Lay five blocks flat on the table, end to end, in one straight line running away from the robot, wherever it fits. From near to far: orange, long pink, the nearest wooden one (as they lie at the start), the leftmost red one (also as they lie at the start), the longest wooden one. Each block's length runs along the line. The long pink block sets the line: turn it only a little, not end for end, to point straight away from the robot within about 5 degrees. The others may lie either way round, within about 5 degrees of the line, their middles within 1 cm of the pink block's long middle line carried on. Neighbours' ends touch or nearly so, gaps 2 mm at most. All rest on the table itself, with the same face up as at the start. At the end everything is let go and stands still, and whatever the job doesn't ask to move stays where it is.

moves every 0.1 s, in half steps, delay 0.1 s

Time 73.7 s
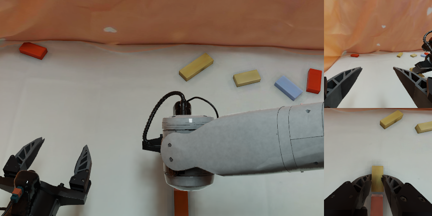C561 R509694331499591542600500501026e576593293 L456667321520528594598498480079e434641181

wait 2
R501506492
R500512486
R500512482
R502510482
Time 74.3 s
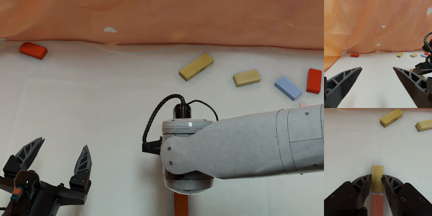C561 R509695330499591542600501501026e576594293 L456667321520528594598498480079e434641181

R502506486
R503504490
R503502494
R504502498
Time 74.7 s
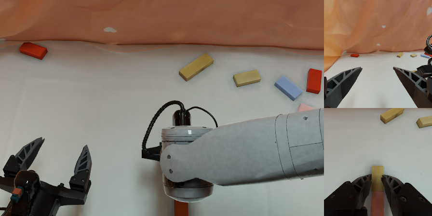C561 R509696328499591542600501501026e576594293 L456667321520528594598498480079e434641181

R504502500
R504502500
R504502500
hold
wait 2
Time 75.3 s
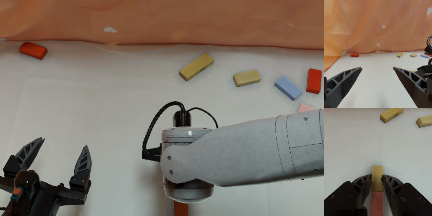C561 R509696327499591542600500501026e576594293 L456667321520528594598498480079e433641181

hold
R500500500500502500518 L497502510496506496460
R500500500500502500518 L494506521489510491460
R500484502500500500515 L480508551474512483471
R502466502 L472512572461514474491
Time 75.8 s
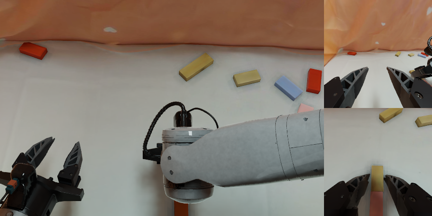C561 R510696327500591542600500500042e576593292 L456669323527534590596489475042e431644187

R532436515504506498500 L459504597455504477500
R559418523506510495500 L454508606449496480500
R586422534509512493500 L455504616454482485500
R603434539511514491500e573478455 L451512616455472495500
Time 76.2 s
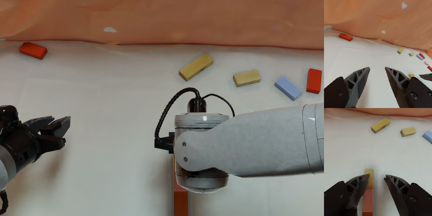C561 R518685330504590543600497496042e583587289 L450673340537557573592464483037e425656215

R617454539511518489500e575494451 L456532610452456501500e453478672
R617464539509520493500 L447536617448444506500e513488684
R619474539509518491500 L451534616455430507500e548490678
R623478540511518489500 L459528615463422508500e570482669
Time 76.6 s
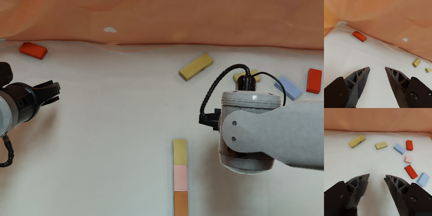C561 R541676338516586548598491484042e596584280 L441678357519573565591463516037e419654240

R611486534509516491500 L473524602473420507500e581478646
R594490530507514493500e536510464 L490514586489432505500
R563494521506510495500e523514475 L482518570496436504500
R540498512502508498500 L483520566498436504500
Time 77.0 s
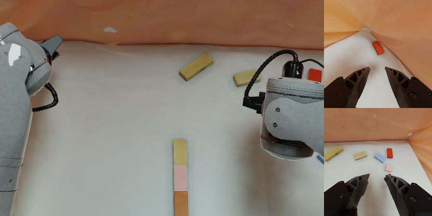C561 R562673344526582551595486474042e603584273 L433683376481582553569472567037e433650266

R517498506 L484522556500442502500
R506498503 L489520548500452500500
L490518533500470500500
L495514525502484500500e530470531
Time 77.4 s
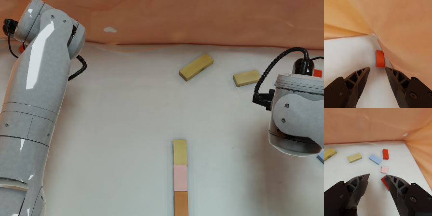C561 R566673345528581551595485472042e605585272 L428687386461582542539473588037e444642280

L497508510500492500500e520486514
L506504503
L504498502
L504500502
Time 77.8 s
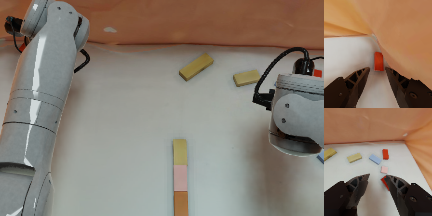C561 R566673345528581551595485472042e605585272 L427689389458582540534473590037e447638284

L504500500
L504500500
L504500500
hold
hold
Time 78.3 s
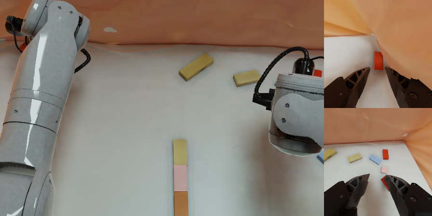C561 R566673345528581551595485472042e605585272 L428689389459582540534473590037e447638284

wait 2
L502506502508496513500
L502510504515494524500
L510524503515496528500
L504526504515494528500
L499528508510496519500
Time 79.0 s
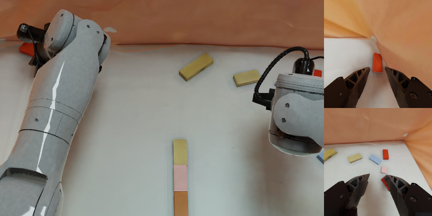C561 R566673345528581551595485472042e605585272 L428690390444569546534468589037e450640282

L491526511505498511500
L485514514503500506500
L489510511
L493502507
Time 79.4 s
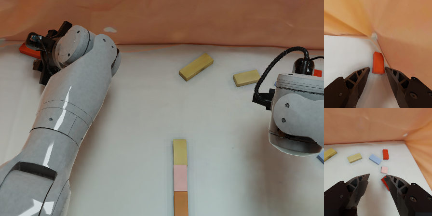C561 R566673345528581551595485472042e605585272 L426695391439563548535467588037e452638284

L496502502
hold
hold
hold
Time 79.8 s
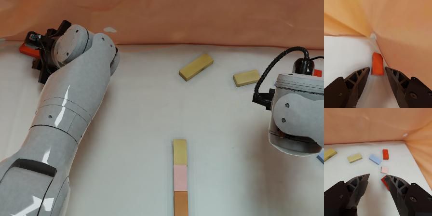C561 R566673345528581551595485472042e605585272 L426695392439563548535467588037e452637285

hold
L500500500500500500462
L500500500500500500462
L500500500500500500472
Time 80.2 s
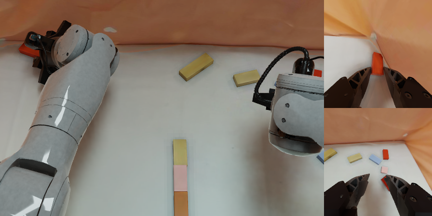C561 R566673345528581551595485472042e605585272 L426696392439563548535467588028e452638284

L500500500500500500472
L500498500500500500472
L505492487
L509486473
L532476448500512502490
L554470429500522502490
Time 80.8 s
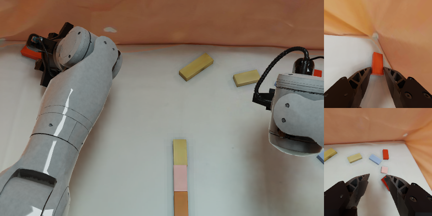C561 R566673345528581551595485472042e605585272 L429694388440564548536468588028e451642280

L580476424502532500490
L590480427502538500490
L599486428502542502490e501550403
L601488432502542502490e508540409
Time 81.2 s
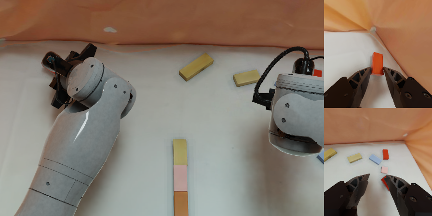C561 R566673345528581551595485472042e605585272 L445689374452563561556468577028e448655262

L609496435500542498490
L612494441500544498490
L608498443500546500490
L606500444502546502490e490512445
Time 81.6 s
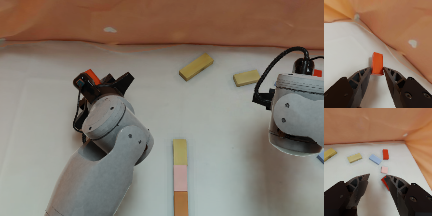C561 R566673345528581551595485472042e605585272 L467687362474564573576467556028e447661247

L608504443500546502490e492508451
L610508443498544500490
L609510447500546500490
L607514448500546500490
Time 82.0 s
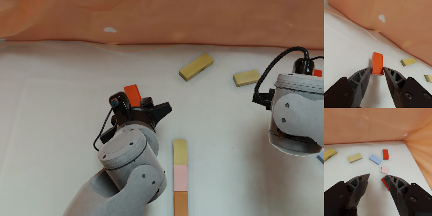C561 R566673345528581551595485472042e605585272 L490688351499563577590467528028e445662239

L591518453500540500490
L578520459500534502490
L547522471500520502490
L524522481500512502490e497500490
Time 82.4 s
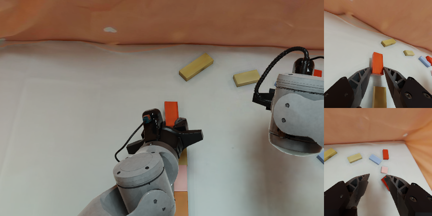C561 R566673345528581551595485472042e605585272 L508691343519563575594467504028e442662237

L507514491
L500508496
hold
hold
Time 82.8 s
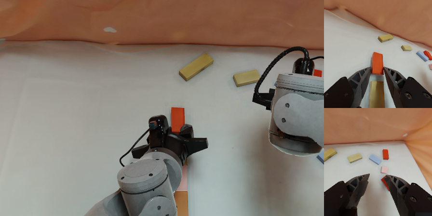C561 R565673345528581551595485472042e605585272 L510693341521563574595468501028e442662236

L503506494
L505512487
L506514481
L504512481
L500506486
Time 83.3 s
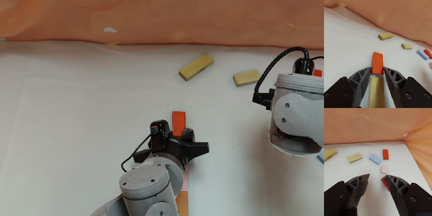C561 R565673345528581551595485472042e605585272 L510695339521563575595467501028e442662234

L499502488
L497500494
L498502496
L496502498
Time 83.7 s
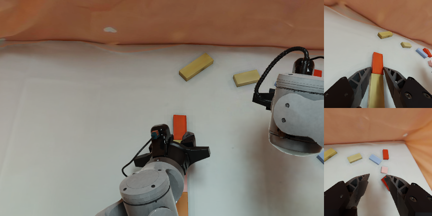C561 R565673345528581551595485472042e605585272 L511695338521563574594467501028e441662233

L496502498
hold
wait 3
L500500500500498500516
L500500500500498500516
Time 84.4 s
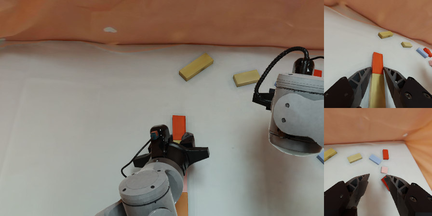C561 R565673345528581551595485472042e605585272 L510696338521563575595468501029e441662233

L504500500500500500514
L502502498
L502504498
L502504500
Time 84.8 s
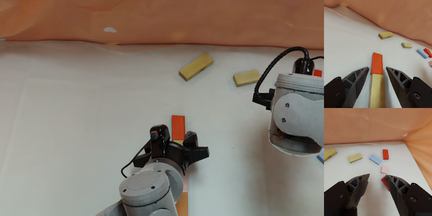C561 R565673345528581551595485472042e605585272 L510695338520563575595468501043e441662233

hold
L502486500
L502470502500502500500
L501440528501518506500
L500420554503532512500
L491426584508544517500
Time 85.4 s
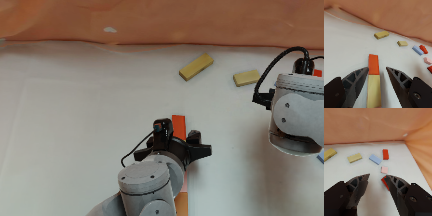C561 R565673345528581551595485472042e605585272 L512690339526566571595471492043e440661238

L494450591506552519500
L487474600505552524500
L489484602505554524500
L493500599505554526500e444388645
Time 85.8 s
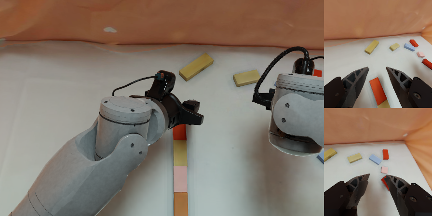C561 R565673345528581551595485472042e605585272 L513683355543569558588483455043e432652260

L493510601507552527500e465372639
L494520591507544525500
L497524579504536520500
L508522551501522512500
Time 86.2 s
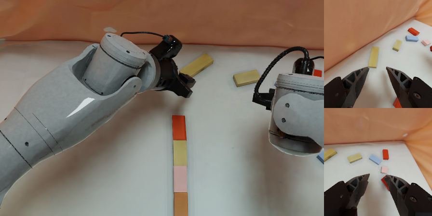C561 R565673345528581551595485472042e605585272 L514686371550575543568496427043e427633284

L508516533503508508500
L508508513
L506498503
L504494504
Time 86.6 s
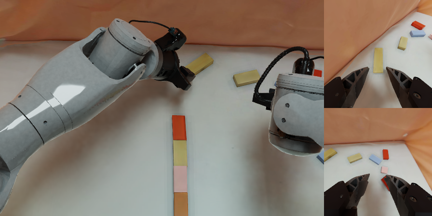C561 R565673345528581551595485472042e605585272 L514690377549577540563500422043e433627289

L506494501
L506494501
L506494501
L504494502
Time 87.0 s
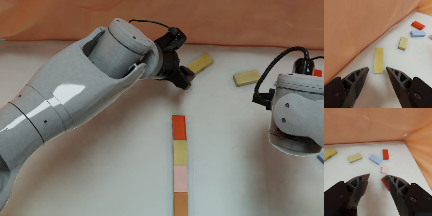C561 R565673345528581551595485472042e605585272 L514690377550577540563500422043e433627290

L502496500
hold
hold
hold
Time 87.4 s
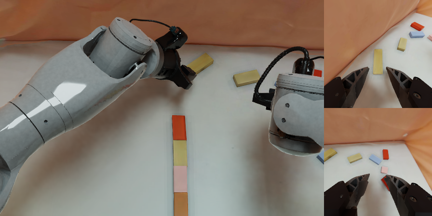C561 R565673345528581551595485472042e605585272 L515689377550577540563500422043e434627290

hold
L509512507
L520526516
L524532515
L518530514
L509522511
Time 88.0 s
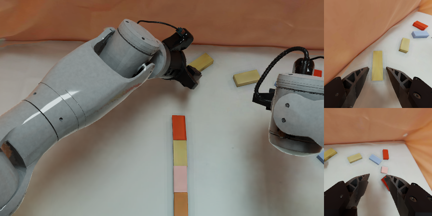C561 R565673345528581551595485472042e605585272 L519693380550576540562500422043e439627291

L507516507
L503508506
L502504502
hold
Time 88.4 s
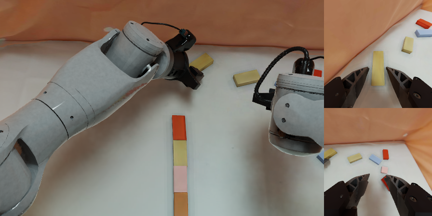C561 R565673345528581551595485472042e605585272 L520696381550577540563500422043e443627292

hold
hold
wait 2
L500500500500500500460
L500500500500500500460
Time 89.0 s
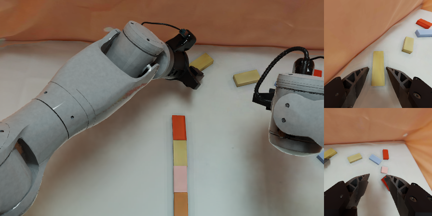C561 R565673345528581551595485472042e605585272 L520696381550577540563500422036e443627292

L500500500500500500470
L500500500500500500473
L500500500500500500473
L500500500500500500473
L500484496500496500490
L497470494500492500490
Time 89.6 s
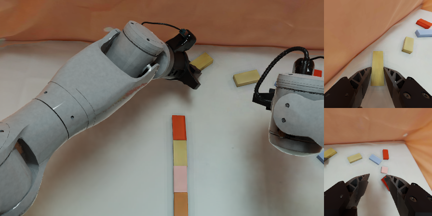C561 R565673345528581551595485472042e605585272 L520696381549577541563501422027e442627291

L486460481500472498490
L474462467500450498490
L480474448500442496490
L482486444499438494490
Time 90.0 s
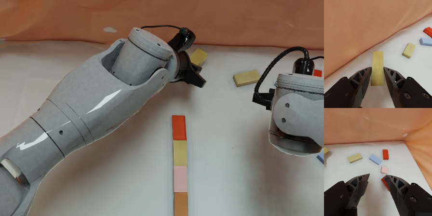C561 R565673345528581551595485472042e605585272 L516689377536577553581502441027e440635285

L483502440497436494490
L483512438497436494490e554560429
L484524443497446494490e541536449
L486530451498456498490
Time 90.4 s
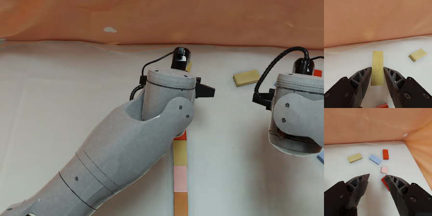C561 R565673345528581551595485472042e605585272 L511689367510576564599500483027e449650270

L492530465498472500490
L497528476498486500490
L495518489
L499510494
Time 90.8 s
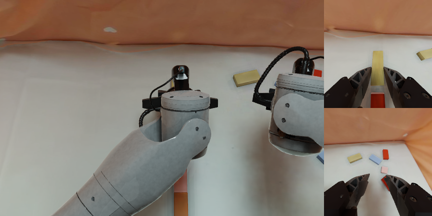C561 R565673345528581551595485472042e605585272 L510693361499576564600500501027e454653265

hold
hold
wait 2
L501504492
L500510486
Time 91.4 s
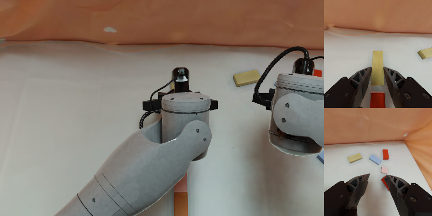C561 R565673345528581551595485472042e605585272 L509694361499577564600500501027e454654264

L500510484
L496510484
L493506489
L493504491
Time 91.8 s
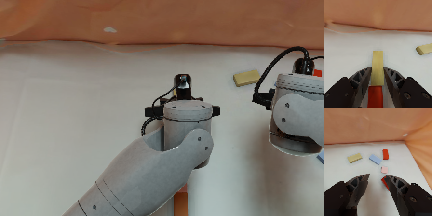C561 R565673345528581551595485472042e605585272 L511695358500577564600500501027e454655262

L494502497
L492504499
L492504501
L492502501
L492502501
L492502501
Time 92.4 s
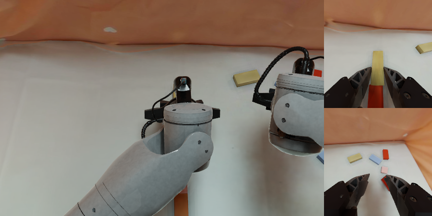C561 R565673345528581551595485472042e605585272 L510696357499577564600500501027e453655262

L496502500
hold
hold
L498502500500500500517
L498500500500500500517
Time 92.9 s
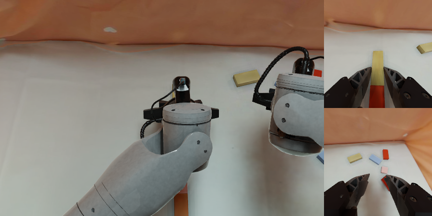C561 R565673345528581551595485472042e605585272 L510696357499577564600500501027e453655262

L500500500500500500515
hold
hold
hold
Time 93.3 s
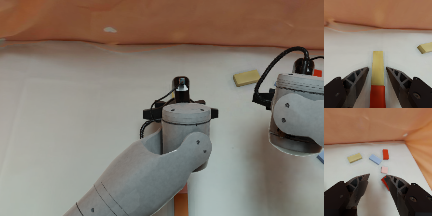C561 R565673345528581551595485472042e605585272 L510696357499577564600500501042e453655261

hold
L498482496
L497464494
L475432475502512498500
L454412453504524498500
L424420432506532499500
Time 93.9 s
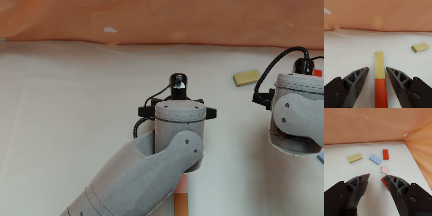C561 R565673345528581551595485472042e605585272 L507687353503577564600500495042e448656259

L416438415506538497500
L418460419504534498500
L425470428504530500500e343446463
L448484452504520500500e370438489
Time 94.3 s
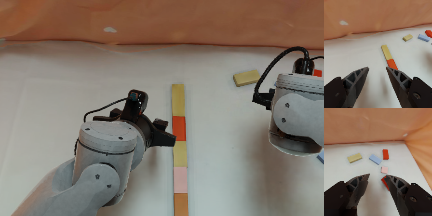C561 R565673345528581551595485472042e605585272 L492676337521575563595499470042e425655248

L465490472504512504500
L488496485502506502500
L495498494e484488504
Le491492507
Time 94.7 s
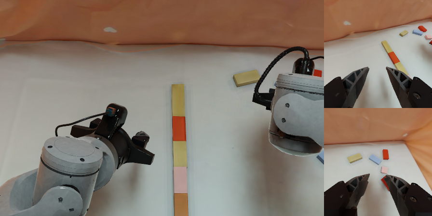C561 R565673345528581551595485472042e605585272 L486675331525574562593500463042e408647246

hold
hold
hold
hold
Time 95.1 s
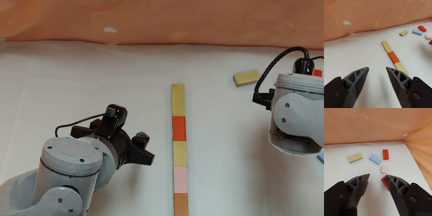C561 R565673345528581551595485472042e605585272 L486675331525574562593500463042e407647246

hold
hold
hold
hold
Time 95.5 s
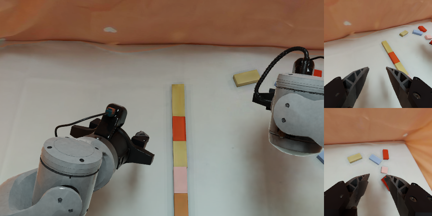C561 R565673345528581551595485472042e605585272 L486675331525574562593500463042e407646246

hold
hold
hold
hold
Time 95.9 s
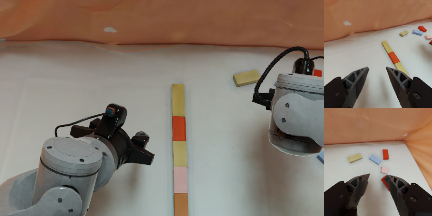C561 R565673345528581551595485472042e605585272 L486675331525574562593500463042e407646246

hold
hold
hold
hold
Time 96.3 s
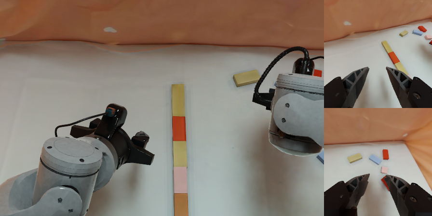C561 R565673345528581551595485472042e605585272 L486675331525574562593500463043e407646246

done
